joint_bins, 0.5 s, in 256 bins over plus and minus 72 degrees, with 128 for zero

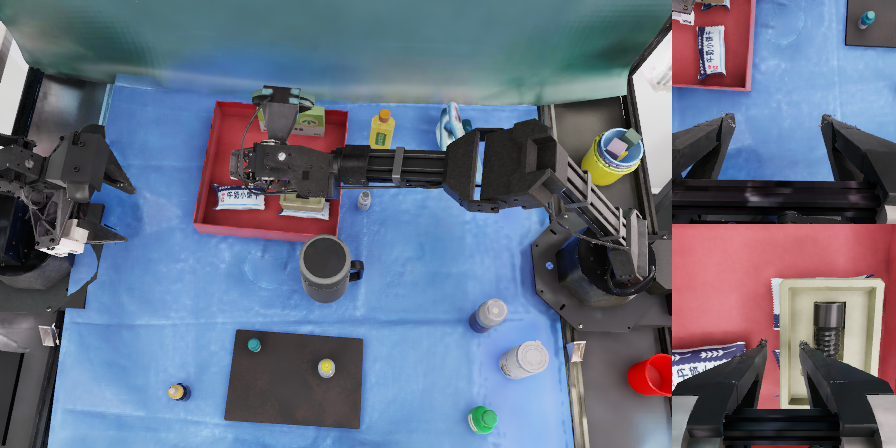R joints -9 45 -27 -23 73 92, 149 65 68, 38 0 -93, -6 -100 -2, 22. L joints 1 -54 49 -1 62 2, 1 261 236, 1 -53 -85, -100 1 -2, 64. Camera -272 -29 942, 35 0 -94, 3 -100 1

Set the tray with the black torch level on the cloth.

128 128 128 128 128 128 77 128 128 128 128 128 128 240
